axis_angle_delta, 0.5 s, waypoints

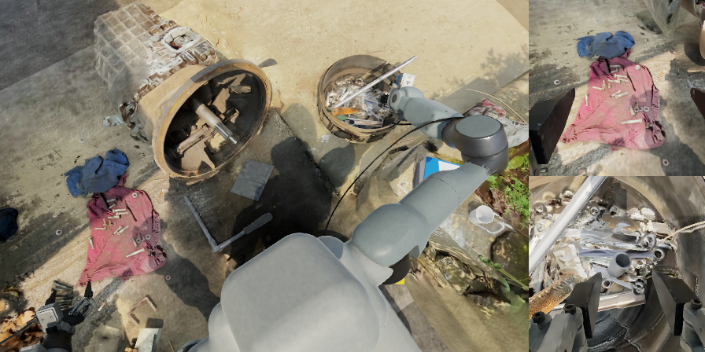R 382 -754 206, 32 -35 -88, -72 -70 1, 44. L 339 463 473, 77 -23 -60, -29 -96 0, 91. Camera 88 10 1462, 23 -15 -96, -54 -84 0

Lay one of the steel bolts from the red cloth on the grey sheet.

right position: -0.5 6.5 13.8; rotation: -0.30 -0.44 0.85 9.9; gripper: 7.8
left position: 6.4 2.9 -12.9; rotation: -0.15 0.16 0.98 10.2; gripper: 7.0
